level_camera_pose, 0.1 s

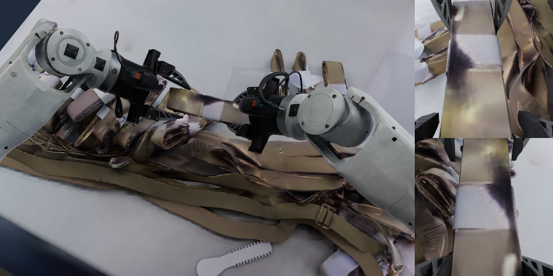R 60 744 330, -59 73 35, 24 -26 94, 41. L -58 739 358, 76 64 -6, -30 26 -92, 58. Camera 924, 0 94 35, 100 0 0
R515686333441573535524474594041 L486685339576564494470526408058

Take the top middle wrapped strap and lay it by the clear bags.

R522687331442573536526475593000 L484682339576564494470526408058
